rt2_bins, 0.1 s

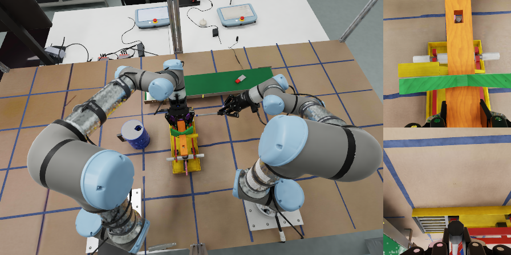R 447 -208 125, 0 72 -69, -100 1 0, 18. L 356 11 169, -50 -1 -86, 0 100 -1, 39. Camera -36 -11 1019, 42 -3 -91, -11 -99 -2

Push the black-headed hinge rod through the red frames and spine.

0 128 128 128 128 128 128 254 128 128 127 128 128 128 255
